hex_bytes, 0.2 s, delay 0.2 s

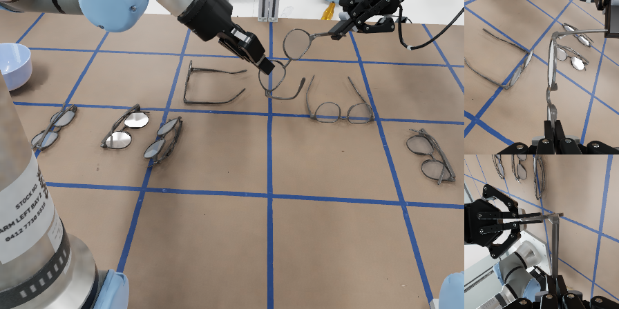R 179 313 589, -73 51 -46, 64 75 -18, 4. L 64 384 594, 73 69 -3, 35 -41 -84, 4. Camera 572, 1 72 70, 100 -1 0

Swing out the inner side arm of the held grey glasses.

7FD7FD7767FC8057F7C548008008007F87FA803FFF
